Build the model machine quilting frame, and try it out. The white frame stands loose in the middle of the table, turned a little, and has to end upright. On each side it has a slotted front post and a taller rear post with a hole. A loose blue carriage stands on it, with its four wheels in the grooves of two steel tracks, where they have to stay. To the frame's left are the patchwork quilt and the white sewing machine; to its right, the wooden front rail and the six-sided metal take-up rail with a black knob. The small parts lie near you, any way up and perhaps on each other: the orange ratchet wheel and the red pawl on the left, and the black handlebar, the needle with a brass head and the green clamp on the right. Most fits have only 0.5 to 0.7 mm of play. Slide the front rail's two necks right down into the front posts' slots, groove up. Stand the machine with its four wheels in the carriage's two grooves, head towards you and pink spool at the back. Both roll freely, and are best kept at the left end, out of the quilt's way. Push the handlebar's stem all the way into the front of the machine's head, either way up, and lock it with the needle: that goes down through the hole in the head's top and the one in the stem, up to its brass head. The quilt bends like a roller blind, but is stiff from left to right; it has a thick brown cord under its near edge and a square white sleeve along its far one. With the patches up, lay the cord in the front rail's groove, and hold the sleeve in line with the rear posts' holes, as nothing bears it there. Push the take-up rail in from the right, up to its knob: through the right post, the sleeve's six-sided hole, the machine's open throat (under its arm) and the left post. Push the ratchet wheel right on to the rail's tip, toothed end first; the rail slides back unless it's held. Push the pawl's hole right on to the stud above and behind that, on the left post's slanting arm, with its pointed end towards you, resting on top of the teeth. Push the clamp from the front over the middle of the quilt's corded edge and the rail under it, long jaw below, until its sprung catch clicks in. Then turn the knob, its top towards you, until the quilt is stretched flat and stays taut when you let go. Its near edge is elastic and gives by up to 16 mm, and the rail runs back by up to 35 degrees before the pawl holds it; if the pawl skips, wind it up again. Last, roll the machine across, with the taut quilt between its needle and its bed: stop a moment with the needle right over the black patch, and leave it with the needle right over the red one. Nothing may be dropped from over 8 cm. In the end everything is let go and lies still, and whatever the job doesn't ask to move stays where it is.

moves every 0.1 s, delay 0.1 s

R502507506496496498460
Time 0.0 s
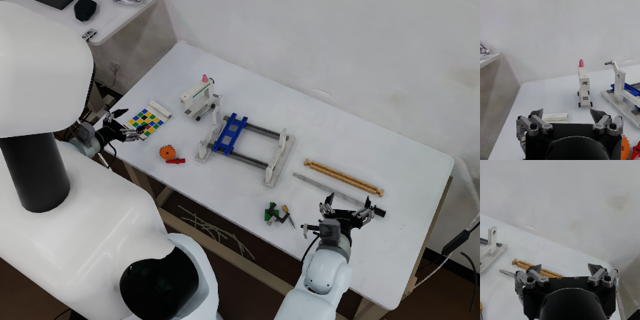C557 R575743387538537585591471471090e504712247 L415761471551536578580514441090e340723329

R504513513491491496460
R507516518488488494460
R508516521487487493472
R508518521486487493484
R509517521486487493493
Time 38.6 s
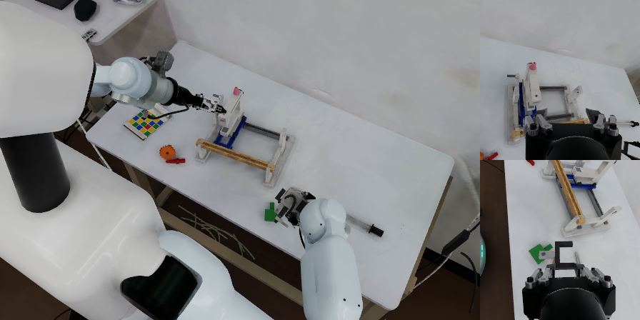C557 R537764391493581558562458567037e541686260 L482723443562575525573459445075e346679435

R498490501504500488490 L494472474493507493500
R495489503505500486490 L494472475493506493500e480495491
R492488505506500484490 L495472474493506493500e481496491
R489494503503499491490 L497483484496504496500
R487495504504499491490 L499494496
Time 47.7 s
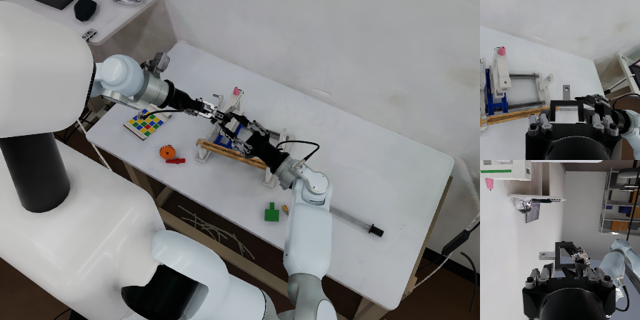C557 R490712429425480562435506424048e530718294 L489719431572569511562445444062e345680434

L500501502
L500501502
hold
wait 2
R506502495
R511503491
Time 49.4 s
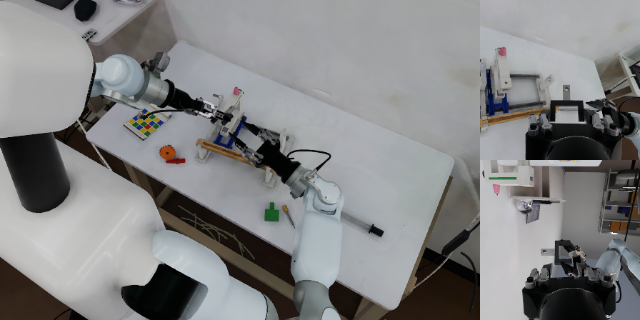C557 R497715423425480562435506424049e531716290 L489719431571569511562445444062e345680434

R503500499
R502500499
R502499499
R502499499
hold
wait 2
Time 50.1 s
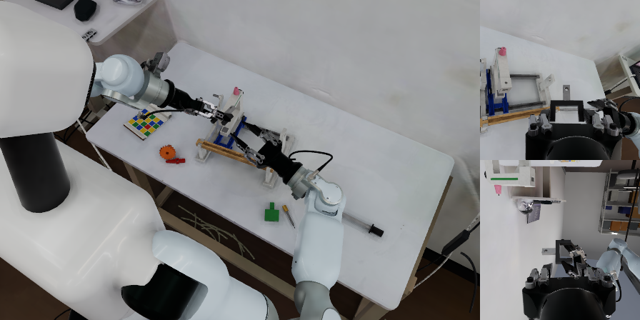C557 R498715423425480563435506424049e532716290 L489719431571569511562445444062e346681434

R502504505494501503500 L496513504504498503490
R505508511488502505500 L492526509508496507490
R505511514486502505500 L491535506508496509490
R505510515487502505500 L491535506508495509490
R504506512490502504500 L492529504505496507490
R505507512490502505500 L493529503505497507490
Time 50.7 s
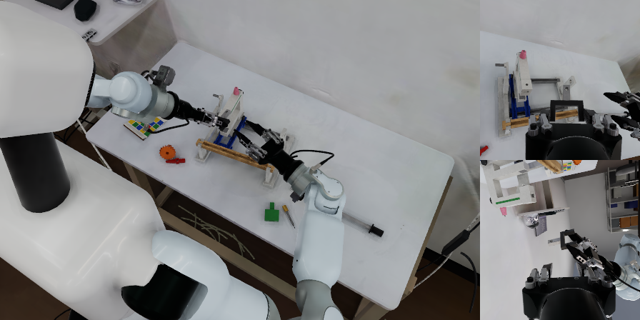C557 R501720429429488569433483428049e533715290 L484733436560575527573462442062e350685434

R505509514488502506500 L491533509508495508490e514518496
R504508512490502504500 L492530504506496507490e512518496
R503507513490501504500 L492531503505496507490
R504509515487502506500 L491532509508495508490
R504506513490502505500 L492530504506496508490
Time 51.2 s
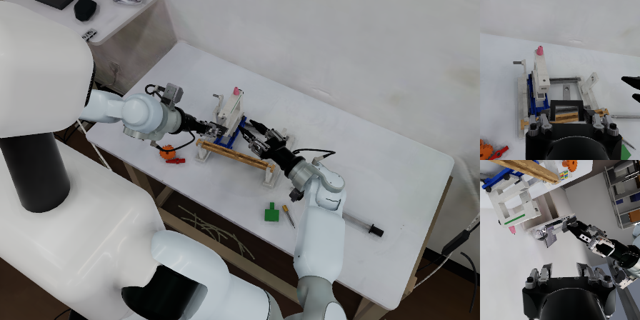C557 R504725435433497574433462437049e534714293 L480746442547577543581481445062e357691433

R503507512490501504500 L491531504506496508490
R505509515487502505500 L491532509508495508490
R504506514490502504500 L491531505506496507490
R503507515489502505500 L498522512504497505490
R505511518485503507500 L503516521503497504490
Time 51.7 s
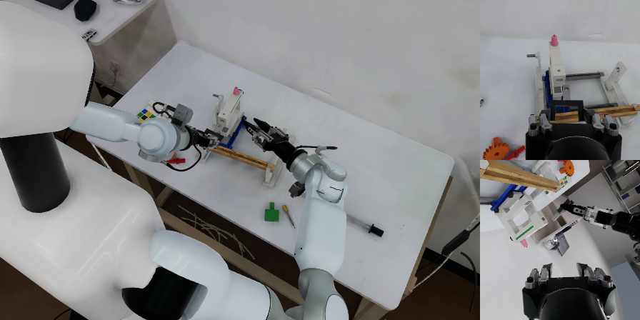C557 R506729440435505576434446447049e535714296 L477759446536576554586496449062e363696432

R506511520485504508500 L502509516502498502490
R506510521485504508500 L501503506
R506511521485505508500e506494516
R507508522486507508500e508492515
R507513518485507508500
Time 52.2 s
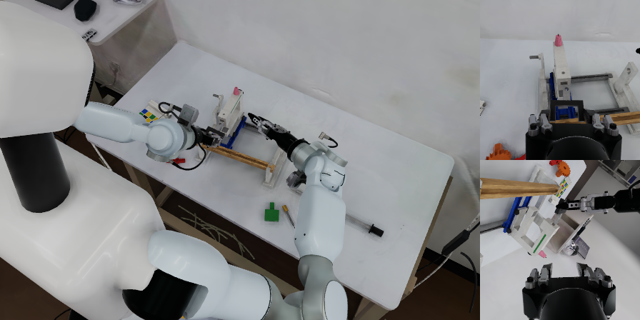C557 R510736451441519578441423475049e535714304 L478762451533576557587500450062e366697433

R508512518486508508500 Le501493504
R506510520487509508500 Le502492505
R505508521487509509500e504494516
R504509521487509509500e509489517
R507513519486508507500
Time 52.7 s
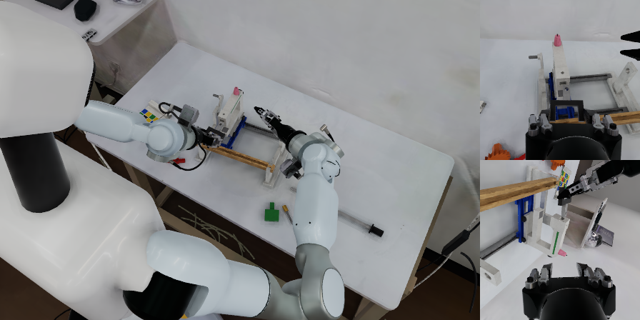C557 R515743460450532581453412506049e535713311 L478762450533576556587500450062e367696434

R508512519487508508500
R504509520488508508500e503493522
R501503514493505505500e509487514
R501504510493503503500 Le502492505
R506509509492504504500 Le502491505
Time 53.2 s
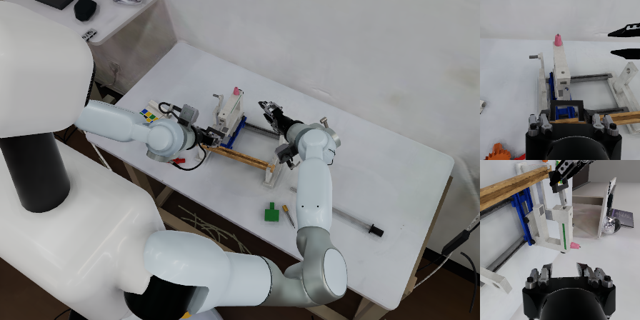C557 R517747466455541580465410526049e537710318 L478762450533576556587499450062e367695434

R503505511493504504500
R500503511494503503500e506489513
R500501510496503503500e509486511
R503504506496502501500
R505506505495503502500
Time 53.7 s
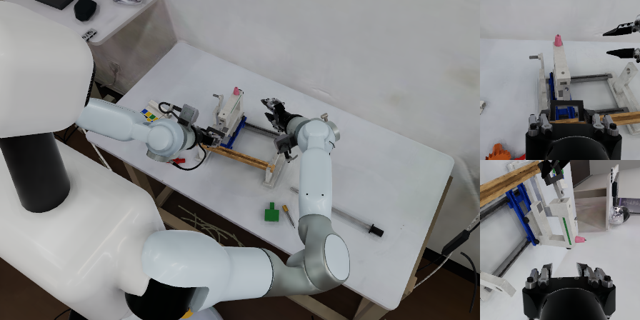C557 R519751471458547578474412539049e538707323 L478762450533576556587500450062e367693435

R503504507495503502500
R499501507497502502500 Le502492505
R498498505e504493505 Le502492505
R499499502e505493503
hold
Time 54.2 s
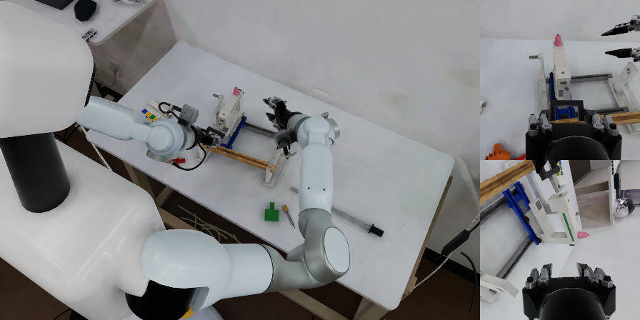C557 R520752473459549577478413544049e539705326 L478762451533576556587500450062e368692436

hold
hold
hold
hold
hold
hold
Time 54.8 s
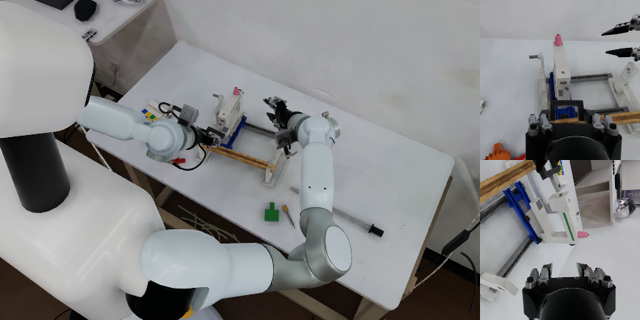C557 R520752472459550577477413544049e539705326 L478762450533576556587499450062e368691436

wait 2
L500500504
L501500507
L501500507
L502499505
L502499504
L502498504
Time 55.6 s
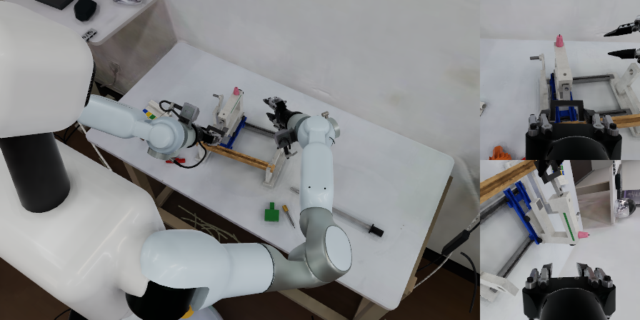C557 R520752472459550577477413544049e539705326 L478762453533576556587500450062e368690437

L502498503e503493504
L502498503e504492504
L501499503
L499500502
L499499502
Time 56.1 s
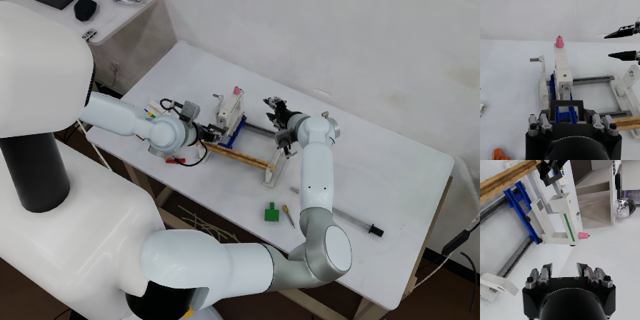C557 R520752472459550577477413544049e539705326 L479762454533576556587499450062e368689438

L498499503
L499499502
L499500501
L500500500
L501501501e504494503
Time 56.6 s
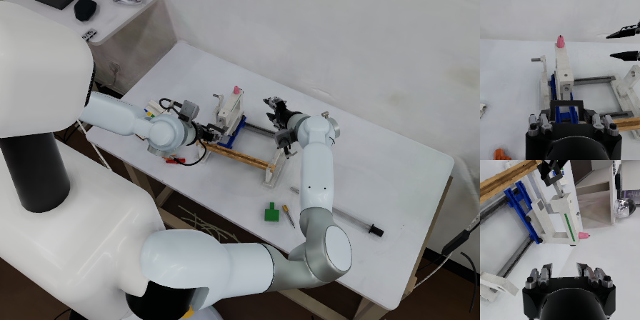C557 R520752472459550577477413544049e539705326 L478762454533576556587499450062e368688438

L501501501e505494504
L502500502
L502500501
L502500501
L503499500497498502490
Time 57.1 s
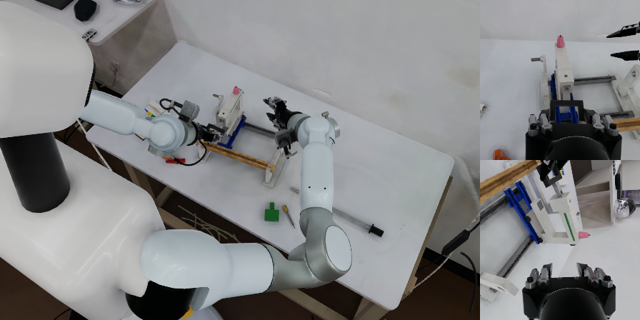C557 R520752472459550577477413544049e539705326 L478763455533576556587499450062e370686439

L503497500494496504490
L504495500493495505490
L504495501493494504490e518491506
L505495501493494503490e517488506
L504495502493495504490
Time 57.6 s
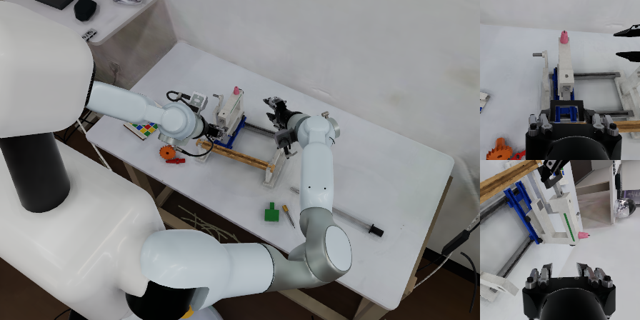C557 R520752472459550577477413544049e539705326 L479762454522585548591500459062e375685440

L504496501496497502490
L503498502
hold
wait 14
L500500500499500501490
L500500500498501501490
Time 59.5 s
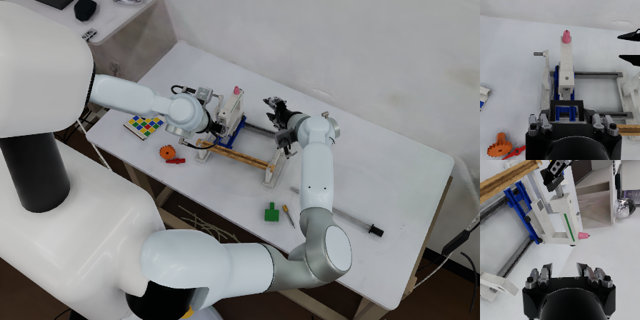C557 R520752472459550577477413544049e539705326 L480761454519587545592500461062e378682441

hold
L499500502498500501490e503485506
L500501505e505482507
L501500509
L502502506
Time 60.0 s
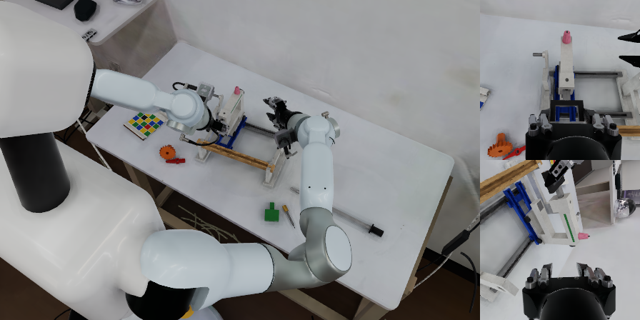C557 R520752472459550577477413544049e539705326 L480761456518588544592500461062e379678443

L503501505
L503501504e505486504
L503501503e506484505
L501500502
hold
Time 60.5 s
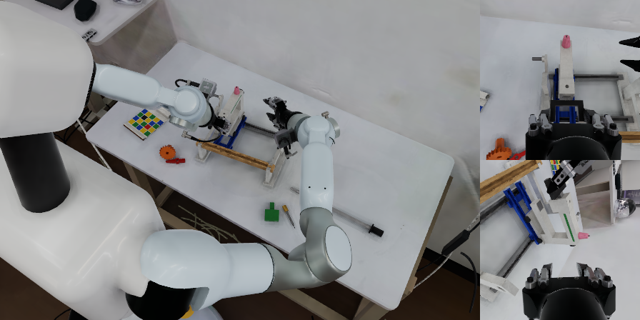C557 R520752472459550577477413544049e539705326 L482761458518588544592500460062e381675444

L500500500
hold
hold
hold
hold
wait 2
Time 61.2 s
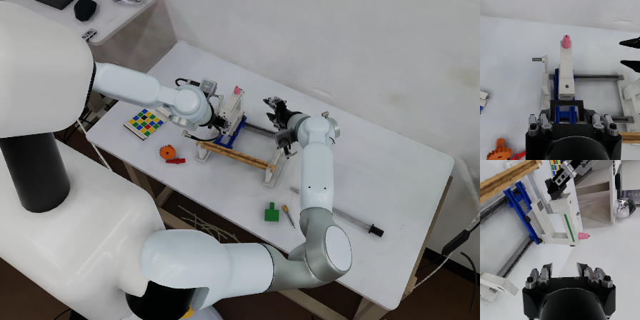C557 R520752472459550577477413544049e539705326 L482760458518588543592500461062e381674444

hold
hold
L500500500501500500514
L500500500501500500511
L500500500500500500509
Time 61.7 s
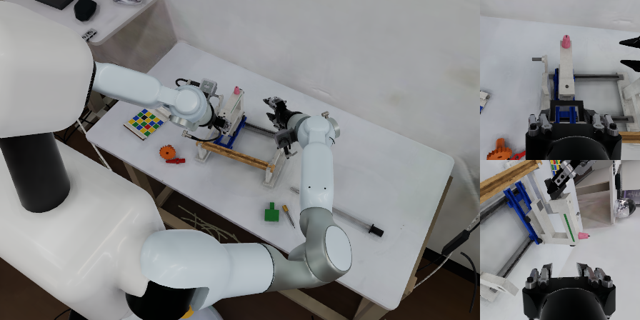C557 R520752472459550577477413544049e539705326 L482760458518588544592501461070e381674444

hold
hold
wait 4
L498490495
L496481490
L497475489
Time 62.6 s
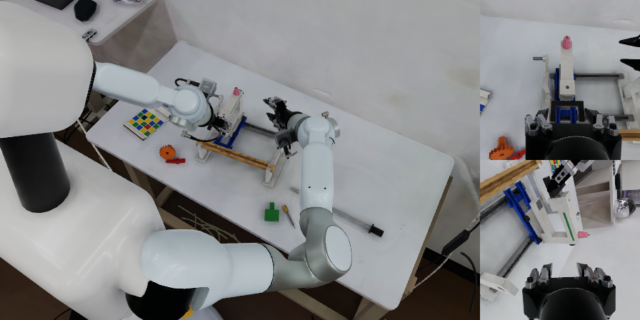C557 R520752472459550577477413544049e539705326 L481757456518588543592501461071e381673444

L496476489
L498485494e499484504
L500494498e501487503
L499500502
L499502499
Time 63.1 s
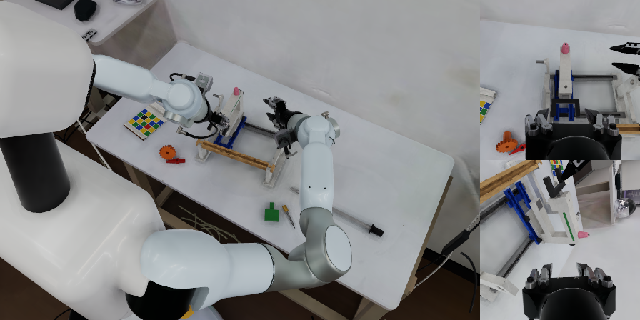C557 R520752472459550577477413544049e539704326 L480751454518588543592500460071e380668445

hold
hold
R504500490499496495478
R508501480498493489478
R514500473497492485484
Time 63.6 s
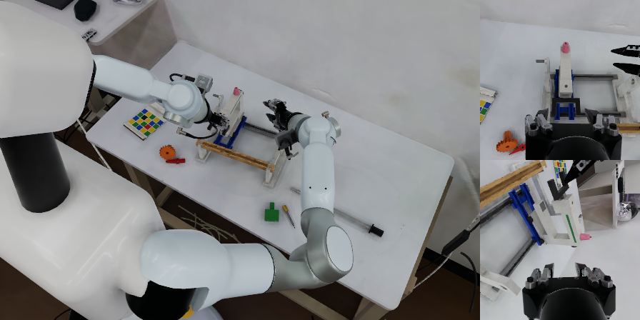C557 R521752469459553574469416544031e542702324 L480751454518588543592501461071e380668445

R514499469497491483500
R515500468497490483500e521472482
R514501468496490483500e521470483
R515504467496489483500
R512504468496488484500
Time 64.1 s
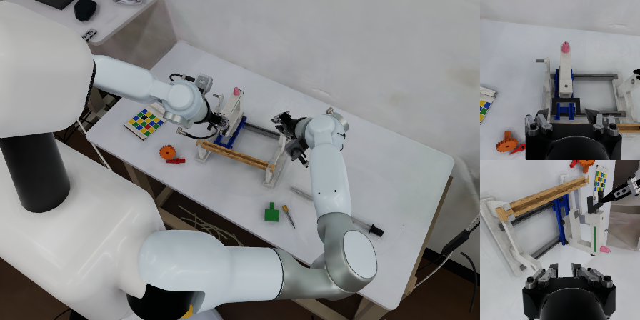C557 R527753455464567564442430541027e549693317 L480751454518588543592501461071e380668445

R510508468496488485500
R508509469496488485500e513473489
R507512469495488486500e513470491
R509512468495487485500
R509511469495487486500
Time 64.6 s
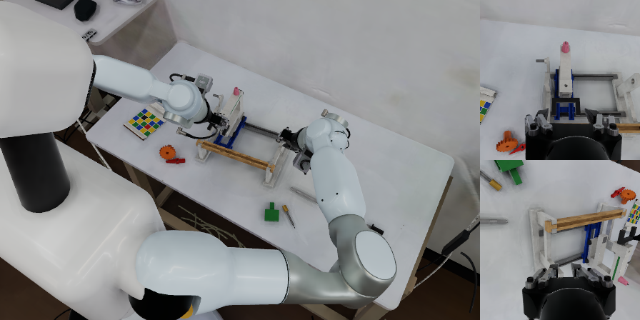C557 R531759437472582550416453529027e555681311 L480751453518588543592501461071e380668445

R506512468495487487500e511465497
R508511468495486487500
R509511468494485487500
R508511469494485488500e506462506
R508510469493485488500
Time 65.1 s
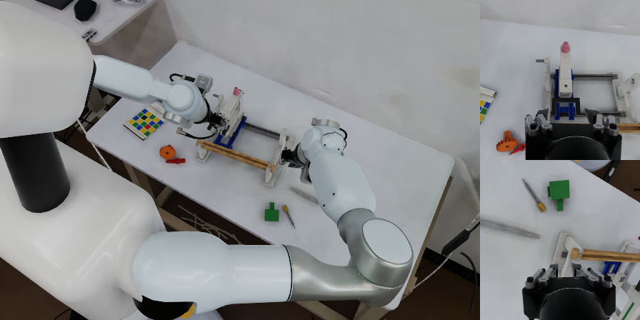C557 R534766421479591535404474509027e558666311 L480751453518588543592501461071e380668445

R509510469493484489500
R506511471493484490500
R504513473493484490500
R500513477493484490500
R499508486496490494500
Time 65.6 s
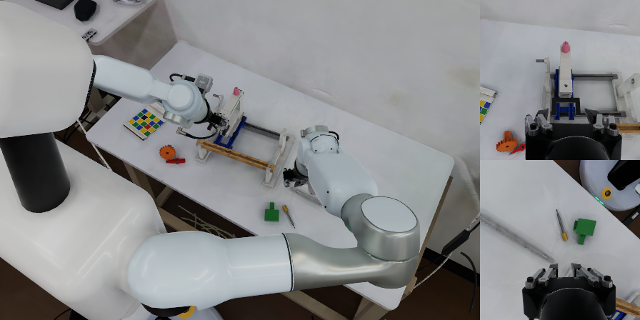C557 R538773406489598519401492485027e559654315 L480751453518588543592501461071e380668445

R495509491496491496500
R496512492496491495500e495484524
R495513492495490495500e494481529
R497508495496492496500
R497506499498494497500
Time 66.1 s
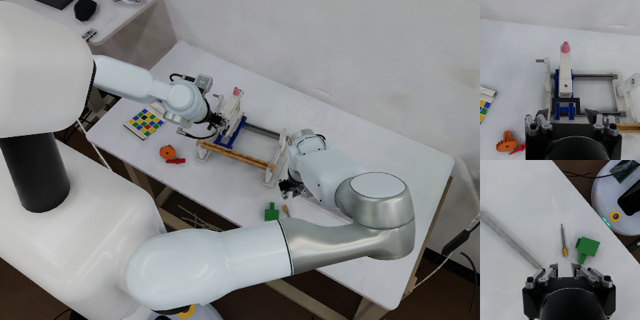C557 R536778402494599511404497471027e557648324 L480751453518588543592501461071e380668445

R497507499498495498500e493488521
R496508499498496498500e491484526
R498506499497495497500
R497505500498495497500
R497506500498496498500
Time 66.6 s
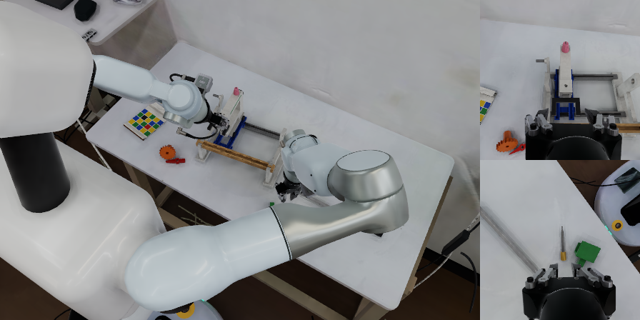C557 R535781401496600508406499465027e554643332 L480751453518588543592501461071e380668445

R497505499499497499500e492490518
R498503499e493490515
hold
R498499501
hold
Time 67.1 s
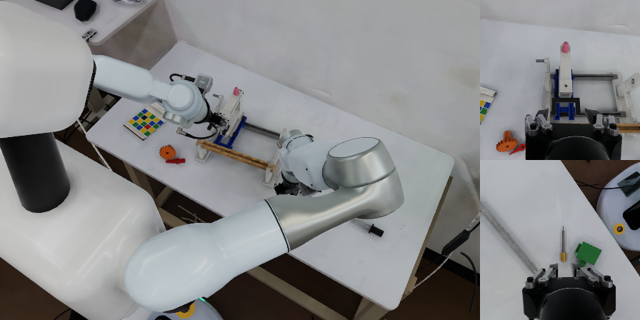C557 R535782401497600507407500463027e552641336 L480751453518588543592501461071e380668445

hold
hold
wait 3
R502510500
R503518500500501500500
R503521497e493504518
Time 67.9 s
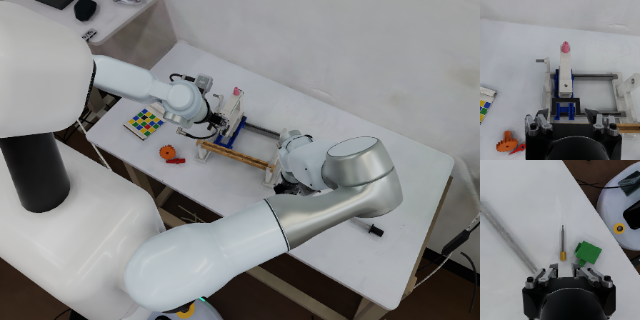C557 R535785401497600507407500463027e552642338 L480751453518588543592501461071e380668445

R501518498e491500520
R502513499
R501510502
R500511499
R500509498e493499512
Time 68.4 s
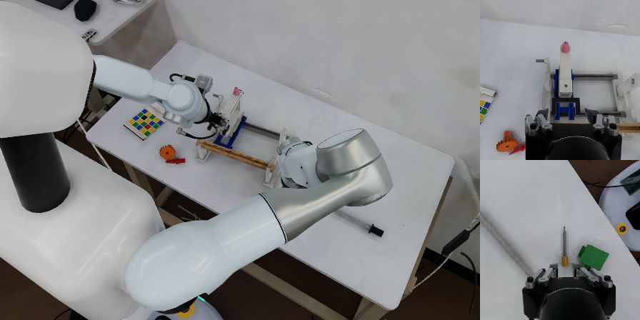C557 R535791401497600507407500463027e549644344 L480751453518588543592501461071e380668445

R500508499e492498514
R501507500
R501507502
R500506499
R500504499
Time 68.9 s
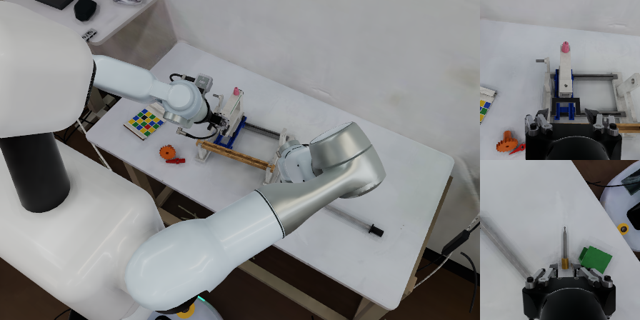C557 R535795401497600507407500463027e547644347 L480751453518588543592501461071e380668445

Re497499505
Re497498505
hold
hold
hold
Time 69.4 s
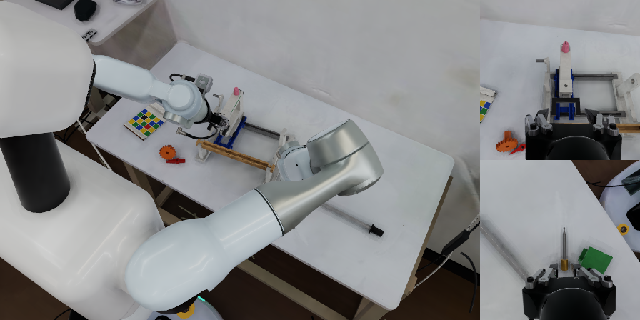C557 R535795401497600506407500463027e547644348 L480751453518588543592501461071e380668445

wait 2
R500500500500500500473
R500500500500500500473
R500500499499500500483
R500500499500500500488
R500500500500500500488
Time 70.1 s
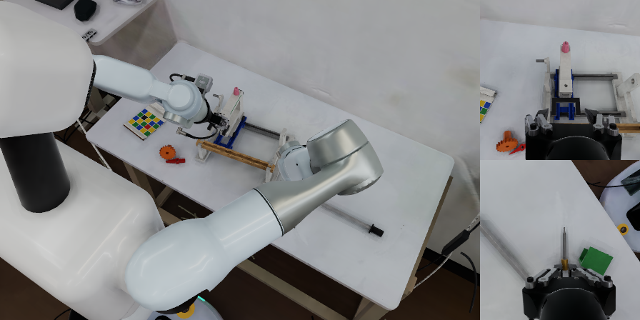C557 R535795401497600506407500463012e547644349 L480751453518588543592501461071e380668445

R500500500500501500488
hold
hold
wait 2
R500485501501500500490 L494504505504503497500
R501470503503500500490 L488508511507506495500
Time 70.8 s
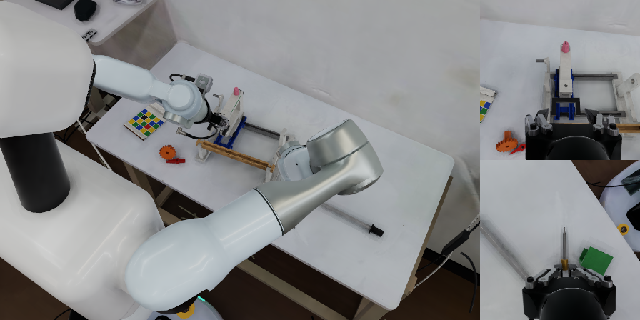C557 R535794401497600506407499464012e547642347 L481751455522586546591499458071e378668445

R502472505503501500490 L483512507504504498500
R505473509507502501490 L484511507504504497500
R505470514512502502490 L485510511507507495500e470498497
R507469514513502501490 L479514510507506496500e469499496
R502471516513503502490 L479515510507506496500
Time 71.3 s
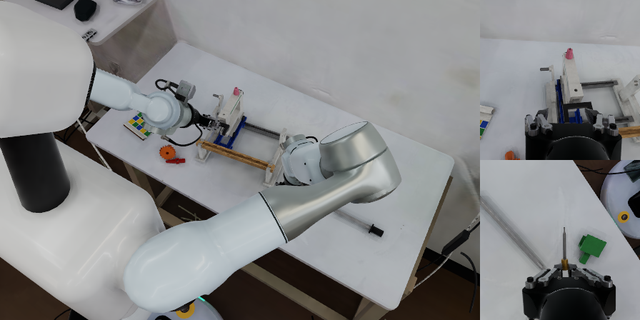C557 R536779406496598521406503466012e551635338 L474755460534578552586497449071e365669444

R495470519515503503490 L479515512508507495500
R495475517513502502490 L479515510506505496500
R490478518512502503490 L480514508505505496500
R485478523514502503490 L481513512507507495500
R484479522512502503490 L477515512507505497500
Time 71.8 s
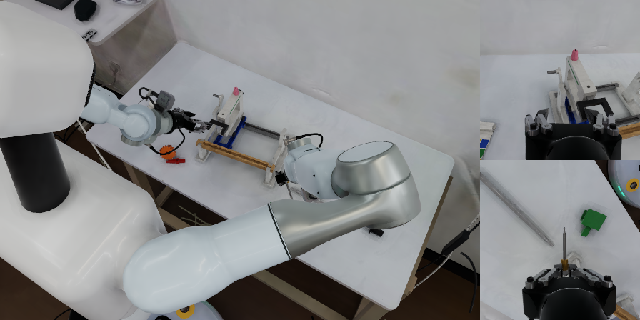C557 R532767416493590544404506471012e554632327 L468759466550566557578496437071e351669440

R483480520512502503490 L475517513507505497500
R482477524514502503490 L479515513507507495500e474506487
R482481519512502503490 L476516514506504497500e477506488
R482482520512502503490 L471519517505501499500
R481480522514501504490 L468522519505501500500
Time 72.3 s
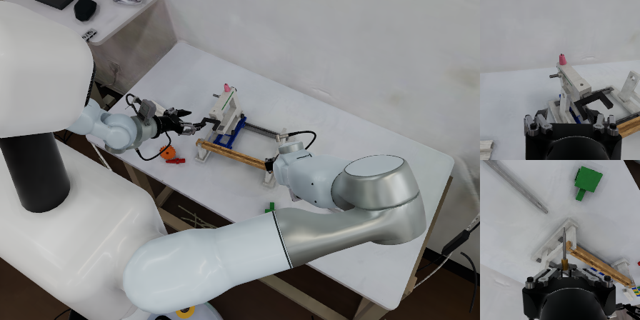C557 R525757427491577563403508477012e556635322 L465761468565552556568495426074e341671435

R482483519512501503490e504513494 L465524520505500502500
R483484518512502503490 L467524518503497505500
R479481522514502504490 L469523516500495506500
R481484519511501503490 L472520514500494506507
R479486519511500503490 L475516514500495505500
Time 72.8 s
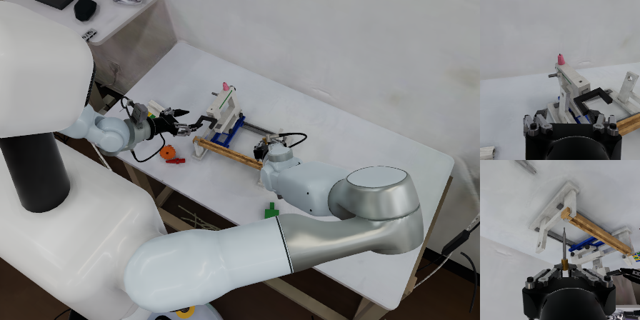C557 R517748438490560579402507482012e557641322 L462764470568548556565496424075e339671434

R475483523514501504490 L477515513500495505500
R476488519512501504490 L479513512500496505500
R474490519511500504490 L479513512500496505500
R473487522513500504490 L480512512500496504500
R475489520512499503490e497528512 L480512512501496504500
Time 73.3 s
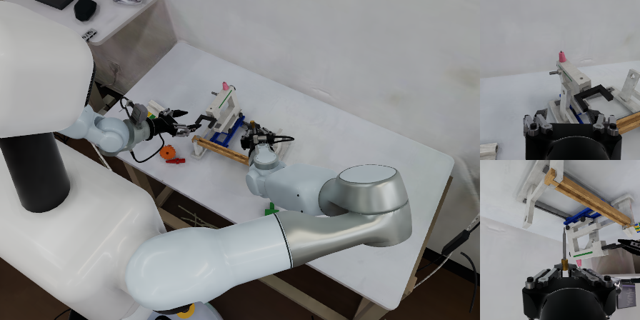C557 R507739449489539592401505487012e556650328 L461764470567548556565496424075e339671434

R473491520511499503490e497533510 L480512512501496504500
R475489522513501504490 L480512512500496504500
R474491520512500504490 L480512512500495504500
R474493518511500504490e492536510 L480511512500495504500
R478492518510500503490e492539504 L481511512501496504500
